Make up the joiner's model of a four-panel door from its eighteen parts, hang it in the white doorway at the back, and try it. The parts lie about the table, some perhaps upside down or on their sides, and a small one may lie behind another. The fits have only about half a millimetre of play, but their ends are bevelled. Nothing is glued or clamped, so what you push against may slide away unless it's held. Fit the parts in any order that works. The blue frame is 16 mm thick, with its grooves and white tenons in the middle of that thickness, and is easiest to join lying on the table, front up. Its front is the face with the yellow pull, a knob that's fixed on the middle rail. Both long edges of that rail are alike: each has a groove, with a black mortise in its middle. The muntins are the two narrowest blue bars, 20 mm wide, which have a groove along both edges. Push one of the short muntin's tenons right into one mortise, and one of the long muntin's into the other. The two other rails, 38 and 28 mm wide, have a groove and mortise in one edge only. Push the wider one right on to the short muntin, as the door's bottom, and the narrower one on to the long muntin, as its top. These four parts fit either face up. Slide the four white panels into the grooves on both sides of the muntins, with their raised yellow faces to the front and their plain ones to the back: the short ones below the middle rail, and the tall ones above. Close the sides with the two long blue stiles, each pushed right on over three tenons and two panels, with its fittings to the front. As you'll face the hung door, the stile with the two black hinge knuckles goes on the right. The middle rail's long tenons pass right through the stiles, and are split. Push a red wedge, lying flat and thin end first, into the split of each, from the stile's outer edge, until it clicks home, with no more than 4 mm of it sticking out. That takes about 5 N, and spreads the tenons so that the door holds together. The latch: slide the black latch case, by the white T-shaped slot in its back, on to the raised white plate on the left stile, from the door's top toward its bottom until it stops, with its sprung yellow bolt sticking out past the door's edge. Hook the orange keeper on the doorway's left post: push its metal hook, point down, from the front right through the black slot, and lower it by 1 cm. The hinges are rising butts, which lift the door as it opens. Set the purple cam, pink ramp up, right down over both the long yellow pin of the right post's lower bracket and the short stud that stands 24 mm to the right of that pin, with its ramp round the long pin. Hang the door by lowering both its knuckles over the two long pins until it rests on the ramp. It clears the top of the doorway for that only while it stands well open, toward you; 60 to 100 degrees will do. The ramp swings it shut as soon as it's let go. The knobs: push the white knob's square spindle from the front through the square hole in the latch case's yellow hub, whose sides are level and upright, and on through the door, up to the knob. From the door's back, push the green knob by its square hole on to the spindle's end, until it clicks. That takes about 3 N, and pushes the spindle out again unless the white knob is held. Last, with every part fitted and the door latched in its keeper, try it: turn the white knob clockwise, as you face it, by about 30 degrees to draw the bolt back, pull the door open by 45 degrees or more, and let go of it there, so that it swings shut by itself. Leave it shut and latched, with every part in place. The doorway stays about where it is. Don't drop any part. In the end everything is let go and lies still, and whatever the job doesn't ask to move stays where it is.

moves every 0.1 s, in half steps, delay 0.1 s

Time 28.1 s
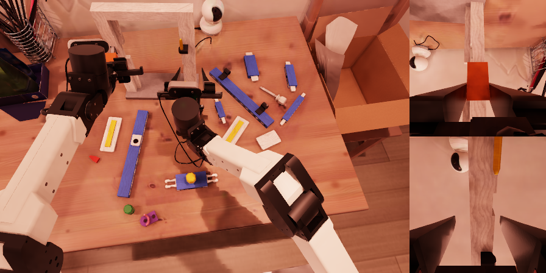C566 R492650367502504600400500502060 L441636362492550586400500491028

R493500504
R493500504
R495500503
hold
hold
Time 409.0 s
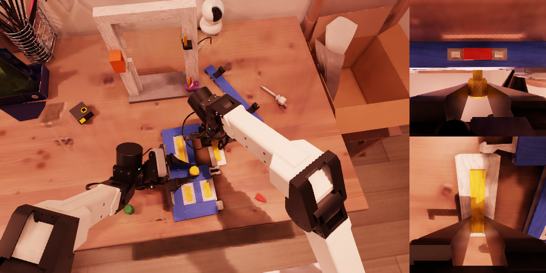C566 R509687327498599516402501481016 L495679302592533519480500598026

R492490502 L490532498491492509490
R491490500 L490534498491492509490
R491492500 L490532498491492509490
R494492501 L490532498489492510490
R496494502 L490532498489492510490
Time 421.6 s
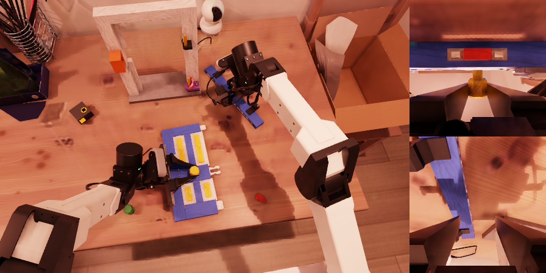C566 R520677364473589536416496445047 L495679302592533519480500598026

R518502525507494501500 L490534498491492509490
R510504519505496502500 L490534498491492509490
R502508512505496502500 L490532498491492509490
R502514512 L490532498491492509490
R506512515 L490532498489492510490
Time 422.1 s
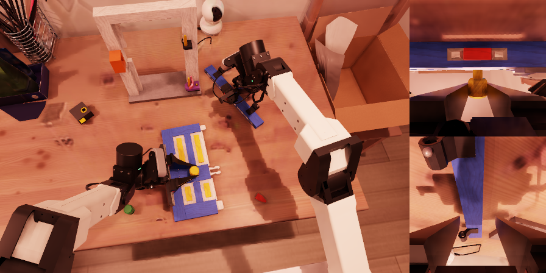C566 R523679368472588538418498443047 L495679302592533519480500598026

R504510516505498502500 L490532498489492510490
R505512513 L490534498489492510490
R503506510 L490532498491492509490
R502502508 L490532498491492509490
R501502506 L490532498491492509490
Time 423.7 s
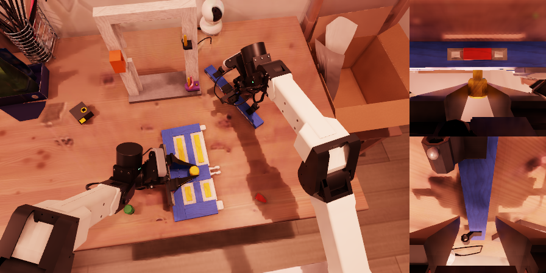C566 R524682370471587540419499442047 L495679302592533519480500598026

R498520501 L490532498491492509490
R497514499 L490532498491492509490
R497514499 L490532498491492509490
R498516501 L490532498489492510490
R497516499 L490532498489492510490
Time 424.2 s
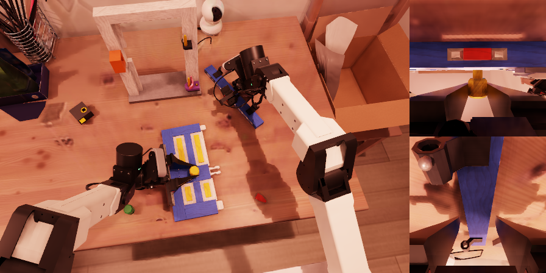C566 R524685371470587540419499442047 L495679302592533519480500598026

R499514498 L490534498489492510490
R497510499 L490532498491492509490
R497508499500500500460 L490532498491492509490
R499506498500500500460 L490532498491492509490
R499502498500500500466 L490532498489492510490
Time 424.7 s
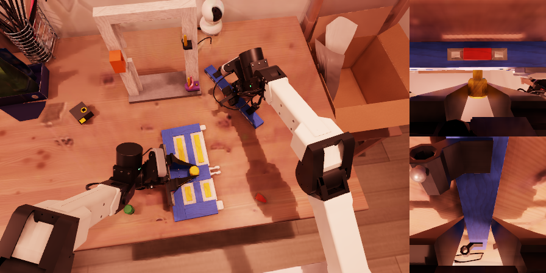C566 R523687371470587540419499442033 L495679302592533519480500598026

R499502498499500498469 L490532498489492510490
R499502498499500498469 L490534498489492510490
R499502498499500498469 L490532498491492509490
L490532498491492509490
L490532498491492509490
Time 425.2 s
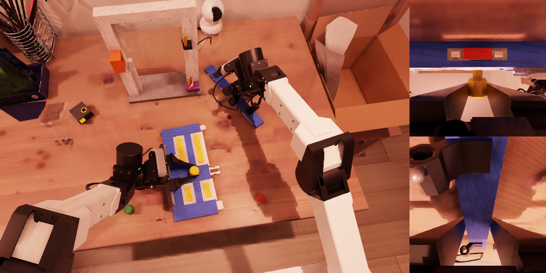C566 R523687371470587540419499442032 L495679302592533519480500598026

L490532498491492509490
L490532498489492510490
L490532498489492510490
L490534498489492510490
L490532498491492509490
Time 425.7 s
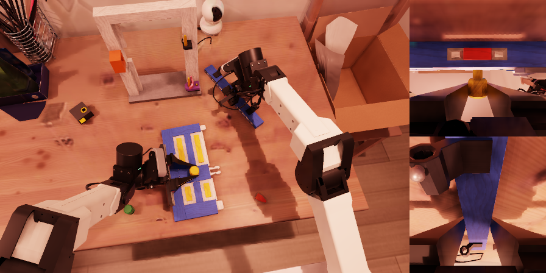C566 R523687371471587540419499442032 L495679302592533519480500598026

L490532498491492509490
L490532498491492509490
R501474497 L490532498489492510490
R500446496 L490532498489492510490
R509416486 L490534498491492509490
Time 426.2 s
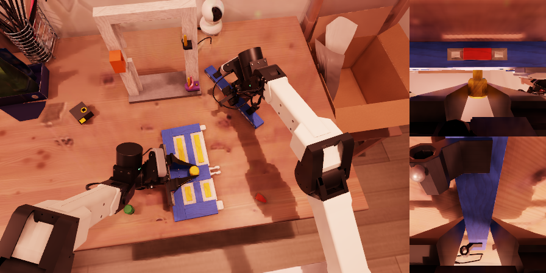C566 R523686370471588538419499442032 L495679302592533519480500598026

R517396480 L490532498491492509490
R524410460 L490532498491492509490
R528434449506500503490 L490532498489492510490
R527454445506500503490 L490532498489492510490
R516462471509500504490 L490534498489492510490
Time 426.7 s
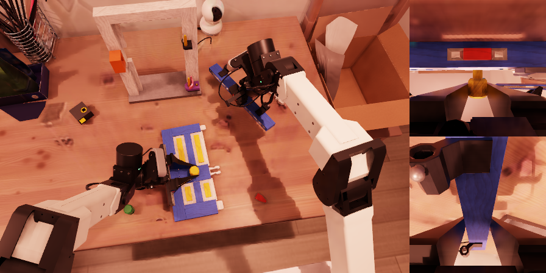C566 R528671360472589536419499441032 L495679302592533519480500598026

R506466468507504505490 L490534498491492509490
R499474451506508503490 L490532498491492509490
R497474434504510503490 L490532498491492509490
R493472465506508503490 L490532498489492510490
R490476469506514503490 L490532498489492510490
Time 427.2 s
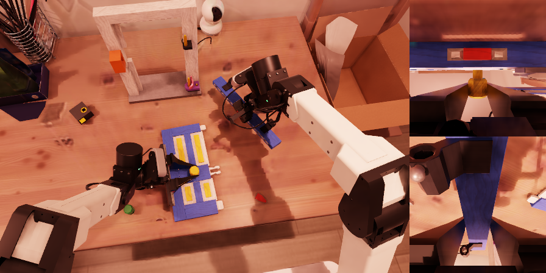C566 R529668346474589536418498443032 L495679302592533519480500598026

R487484455505520502490 L490532498489492510490
R478482437504522503490 L490534498491492509490
R480480463505516504490 L490534498491492509490
R490482464506518503490 L490532498491492509490
R496488450506522503490 L490532498491492509490
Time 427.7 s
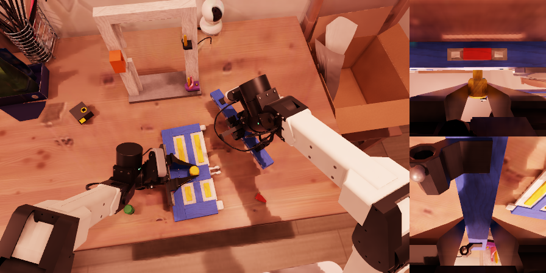C566 R525668332478590537412499452032 L495679302592533519480500598026

R496488437506524503490 L490532498489492510490
R493484461507518505490 L490532498489492510490
R490502472509522504490 L490534498489492510490
R486522469512526505490 L490532498491492509490
R480528463510528506490 L490532498491492509490
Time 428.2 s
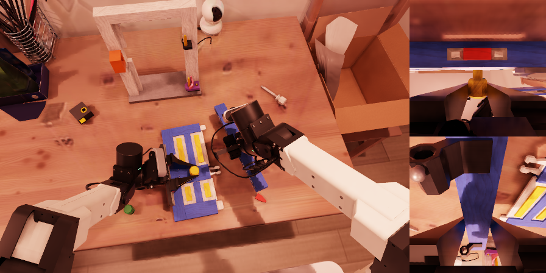C566 R524671319485590540406500465032 L495679302592533519480500598026

R480530483513526507490 L490532498491492509490
R483530502513522507490 L490532498489492510490
R486532507512518505490 L490532498489492510490
R490518507509514504490 L490532498491492509490
R495512512509508504490 L490534498491492509490
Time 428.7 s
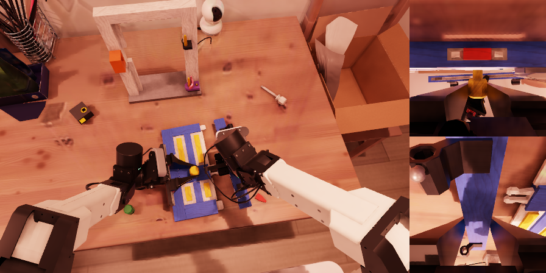C566 R520682312490589545403501477032 L495679302592533519480500598026

R500512513509506504490 L490532498491492509490
R502514512506504503490 L490532498491492509490
R502508512506504503490 L490532498489492510490
R500504513506504503490 L490532498489492510490
R497500508505504502490 L490534498489492510490
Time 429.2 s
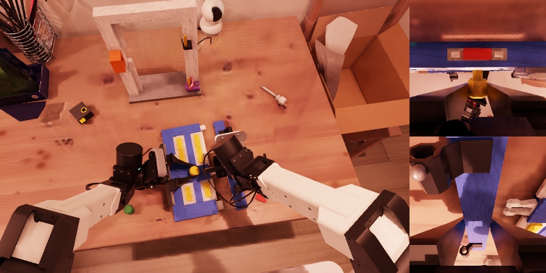C566 R519687313490588546402500479032 L495679302592533519480500598026

R494498505 L490532498491492509490
R490496503 L490532498491492509490
R486498503 L490532498491492509490
R489498501 L490532498489492510490
R494498501 L490532498489492510490
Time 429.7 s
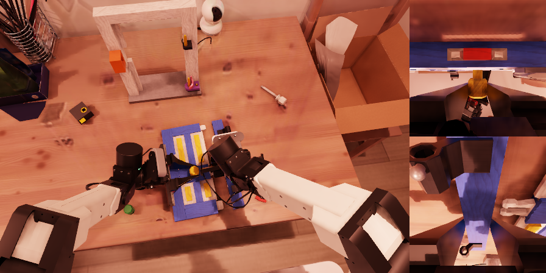C566 R518687313491587548402501480032 L495679302592533519480500598026

R496498500 L490534498489492510490
R496498500 L490532498491492509490
R496498500 L490532498491492509490
R496498500 L490532498491492509490
L490532498489492510490
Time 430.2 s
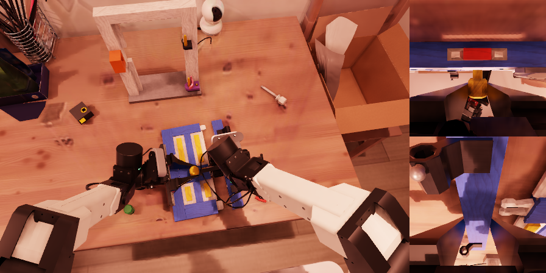C566 R517687313491587548402501480032 L495679302592533519480500598026

L490532498489492510490
L490534498489492510490
L490534498491492509490
L490532498491492509490
L490532498491492509490
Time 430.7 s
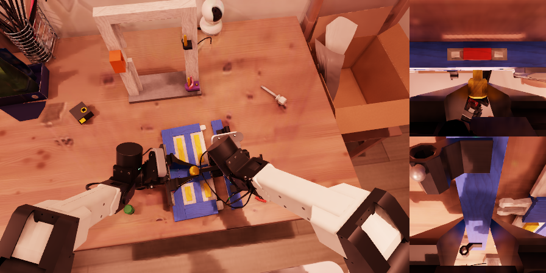C566 R517687313490587548402500480032 L495679302592533519480500598026

R499498498 L490532498491492509490
R496498497 L490532498489492510490
R494500497 L490532498489492510490
R494500497 L490534498489492510490
L490534498491492509490
L490532498491492509490
R501500502500500500514 L490532498491492509490
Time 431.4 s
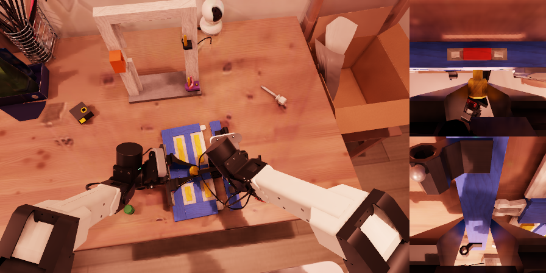C566 R516687312490587548402500480032 L495679302593533519480500598026

R501500502500500500506 L490532498489492510490
L490532498489492510490
L490534498489492510490
L490532498491492509490
L490532498492492511490
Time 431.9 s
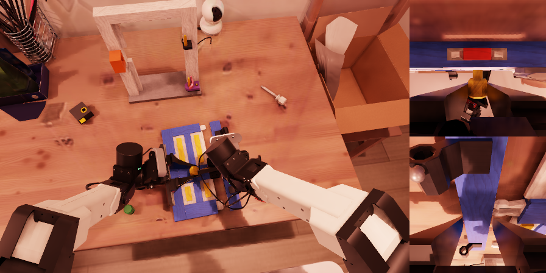C566 R516687312489587548402499480038 L495679302592533519480500598026

R498498501 L490532498492492511490
R496498500 L490532498491492509490
R493500499 L490534498489492510490
R494500497 L490532498489492510490
R494500497 L490532498489492510490
R491500496 L490534498491492509490
R489500497 L490534498491492509490
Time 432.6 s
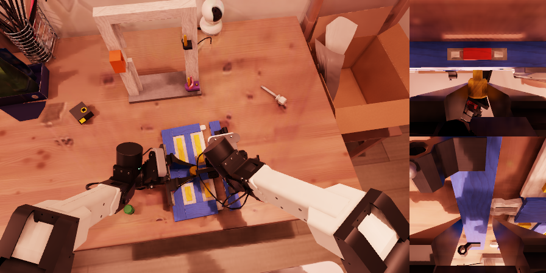C566 R515687313490587548402500480038 L495679302592533519480500598026

R489500497 L490532498491492509490
R491500496 L490532498491492509490
R491500496 L490532498489492510490
R488500495 L490532498489492510490
R486500494 L490532498489492510490
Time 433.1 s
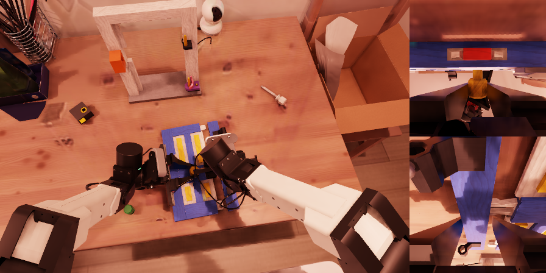C566 R514687312491587549402501480038 L495679302592533519480500598026

R483500493 L490532498491492509490
R481500494 L490532498491492509490
R480500492498498505500 L490532498491492509490
R479500491497496506500 L490532498489492510490
R485500492497496504500 L490532498489492510490
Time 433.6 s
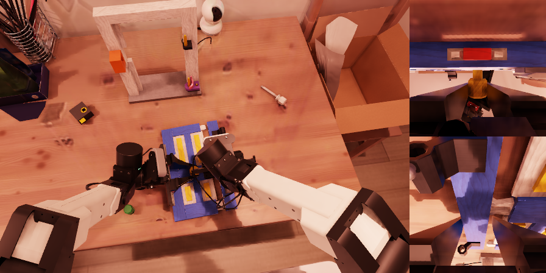C566 R512687312492586550402501481038 L495679302592533519480500598026

R490500494 L490532498491492509490
R495502494 L490532498491492509490
R495502496 L490532498491492509490
R495500496 L490532498489492510490
R495502496 L490532498489492510490
R498502496 L490534498489492510490
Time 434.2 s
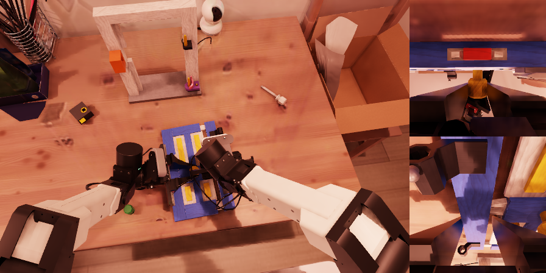C566 R511687312490587549402500480038 L495679302592533519480500598026

L490532498491492509490
L490532498491492509490
L490532498491492509490
L490532498491492509490
L490532498489492510490
L490532498489492510490
L490534498489492510490
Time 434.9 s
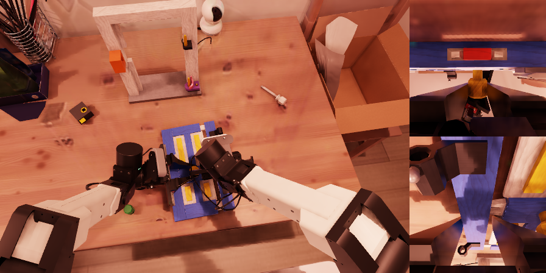C566 R511687312490587549402500480038 L495679302592533519480500598026

L490532498491492509490
R500482500 L490532498491492509490
R500466500 L490532498491492509490
R518464504 L490532498489492510490
R532470510 L490532498489492510490
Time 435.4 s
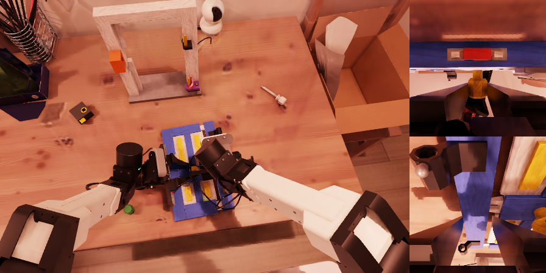C566 R510685311489587547402499479038 L495679302592533519480500598026

R537484510 L490532498489492510490
R532498510502502499462 L490532498491492509490
R525506509502502499462 L490532498491492509490
R519506510503502501476 L490532498491492509490
R515502510 L490532498491492509490
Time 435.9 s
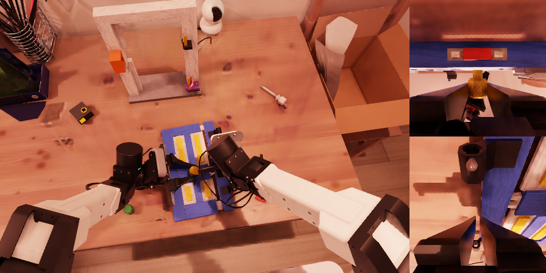C566 R517684311489588547402499479003 L495679302592533519480500598026

R507502510 L490532498489492510490
R505504509 L490532498489492510490
R504508507 L490534498489492510490
R505514506 L490532498491492509490
R505508506 L490532498491492509490
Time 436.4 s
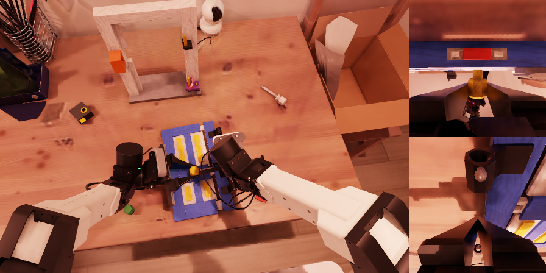C566 R517686312488587547402498479000 L495679302592533519480500598026

R505502506 L490532498491492509490
R504498507 L490532498491492509490
R505498506 L490532498489492510490
R505498506 L490532498489492510490
R505496506 L490534498491492509490
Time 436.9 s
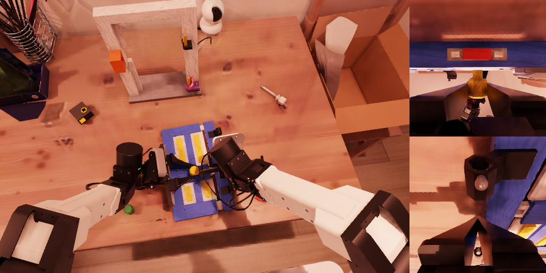C566 R517687312488587547402498479000 L495679302592533519480500598026

R505498506 L490534498491492509490
R505498506 L490532498491492509490
R503498505 L490532498489492510490
L490532498489492510490
L490534498489492510490
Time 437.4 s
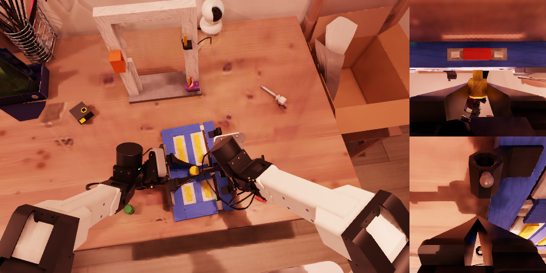C566 R518687312489587548402499480000 L495679302592533519480500598026

L490534498491492509490
R496498500 L490532498491492509490
R492498497 L490532498491492509490
R489500497 L490532498489492510490
R488502495 L490532498489492510490
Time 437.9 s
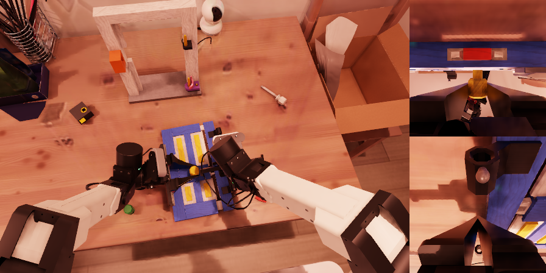C566 R517687313489587548402499479000 L495679302592533519480500598026

R488502495 L490534498489492510490
R487502493 L490534498491492509490
R485502492 L490532498491492509490
R485502492 L490532498491492509490
R484504491 L490532498489492510490
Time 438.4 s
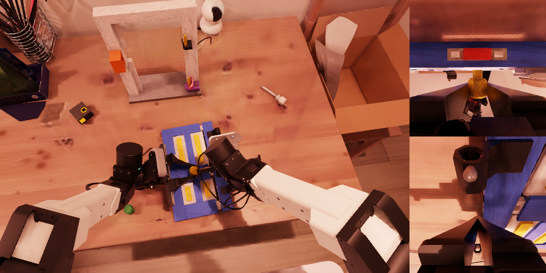C566 R515687313490586549402500480000 L495679302592533519480500598026

R482504491 L490532498489492510490
R481504490 L490532498489492510490
R480504488496496505500 L490534498491492509490
R482504487496496505500 L490532498491492509490
R480504488494496505500 L490532498491492509490
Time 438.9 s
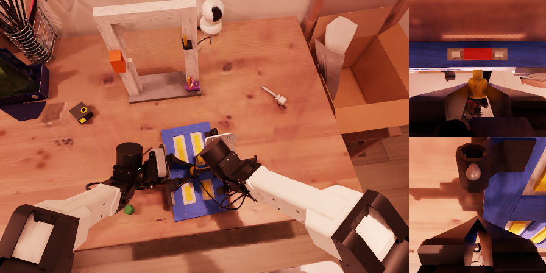C566 R513687312490586550402500480000 L495679302592533519480500598026

R476504485494496505500 L490532498491492509490
R476504485495496507500 L490532498489492510490
R476504485495494507500 L490532498489492510490
R476504485494494510500 L490532498489492510490
R476504485494494510500 L490532498491492509490
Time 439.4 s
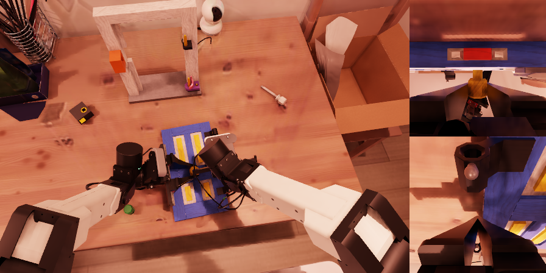C566 R513686312491586550402501481000 L495679302592533519480500598026

R476504485494494510500 L490534498491492509490
R476504485494494510500 L490532498491492509490
R476504485496494509500 L490532498489492510490
R476504485495494507500 L490532498489492510490
R490500494497498504500 L490534498489492510490
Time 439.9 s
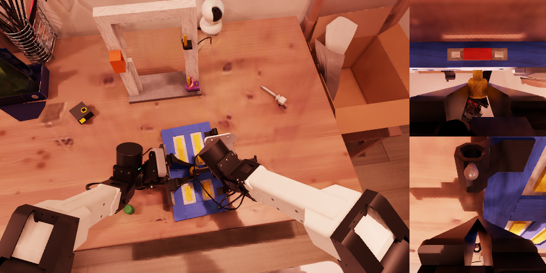C566 R513686312491586550402501481000 L495679302592533519480500598026

R504498500500500500500 L490532498491492509490
R515478499498500501500 L490532498491492509490
R522458500496498502500 L490532498491492509490
R536460490491490491500 L490532498491492509490
R541474479484480479500 L490532498491492509490
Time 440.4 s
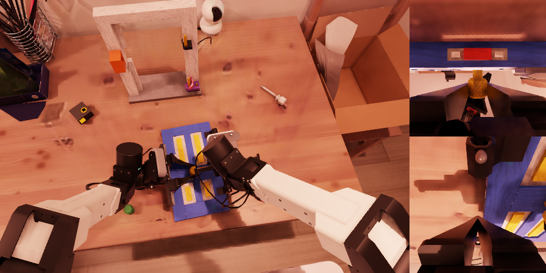C566 R515682312489587548402499479000 L495679302592533519480500598026

R544494468479474473500 L490532498489492510490
R545502465478472471500 L490532498489492510490
R544506463477470474528 L490532498489492510490
R543504462476470476528 L490532498491492509490
R543500462476468476521 L490534498491492509490
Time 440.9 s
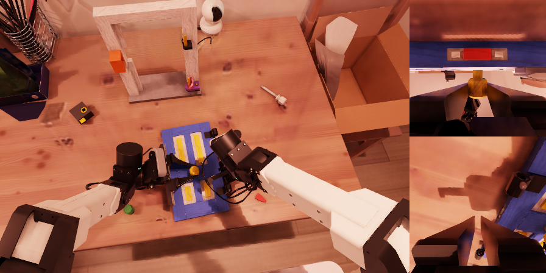C566 R523681305497595531410511458015 L495679302592533519480500598026

R543496462474468477505 L490532498491492509490
R544494459474468480500 L490532498489492510490
R545494456474470480500 L490532498489492510490
R543490453473468483500 L490534498489492510490
R540486456472470485500 L490532498491492509490
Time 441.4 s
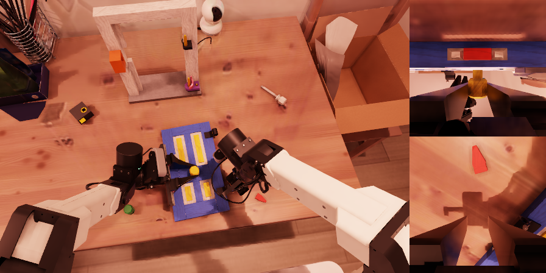C566 R531681296506599512425512435027 L495679302592533519480500598026

R529488469481480490500 L490532498491492509490
R526492473482482491500 L490532498491492509490
R524492474483482493500 L490532498491492509490
R525492471483484493500 L490532498489492510490
R523494474485488492500 L490532498489492510490
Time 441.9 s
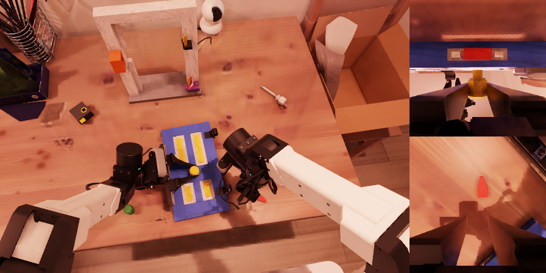C566 R536679290511599499437506423028 L495679302592533519480500598026

R518498482488490495500 L490532498489492510490
R515504485489494497500 L490534498491492509490
R513510486491494496500 L490534498491492509490
R515512485491494496500 L490532498491492509490
R515512485491494496500 L490532498489492510490
